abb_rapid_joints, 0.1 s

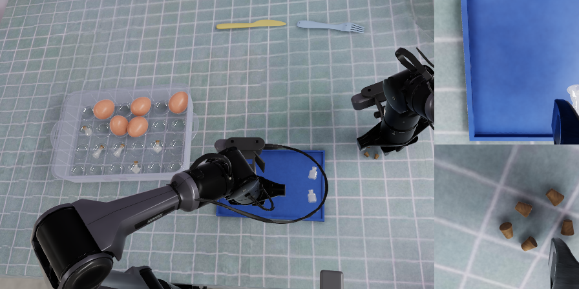R joints 26 109 -68 1 52 5, 310 -149 27, -3 -1 -100, 34 -94 0, 16. L joints -49 88 -47 15 50 -54, 206 127 43, 13 1 -99, -3 -100 -2, 17. Camera -30 7 863, 38 21 -90, 6 -98 -21
T_ROB_R: MoveAbsJ [25.8,108.6,-67.5,0.8,51.5,4.5], vmax, fine, tool0;
T_ROB_R: g_MoveTo 16.5;
T_ROB_L: MoveAbsJ [-49.5,88.4,-47.0,14.6,49.9,-54.0], vmax, fine, tool0;
T_ROB_L: g_MoveTo 17.3;

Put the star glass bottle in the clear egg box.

T_ROB_R: MoveAbsJ [25.8,108.5,-67.4,0.8,51.4,4.5], vmax, fine, tool0;
T_ROB_R: g_MoveTo 15.4;
T_ROB_L: g_MoveTo 13.2;
